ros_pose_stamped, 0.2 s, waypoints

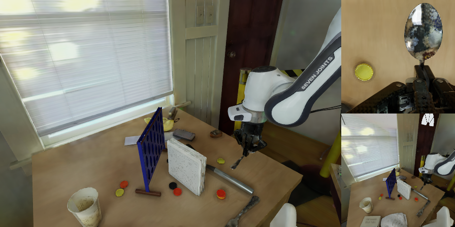R 428 -106 90, 3 -3 -100, -90 43 -4, 6. Camera 425 524 587, 41 -78 -47, -90 -44 -6
pose: {position: {x: 0.4282, y: -0.1058, z: 0.0897}, orientation: {x: -0.532, y: 0.847, z: -0.021, w: 0.002}}
gripper: {position: 0.0058}

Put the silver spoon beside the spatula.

pose: {position: {x: 0.4345, y: -0.1022, z: 0.0848}, orientation: {x: -0.628, y: 0.778, z: -0.019, w: 0.010}}
gripper: {position: 0.0000}
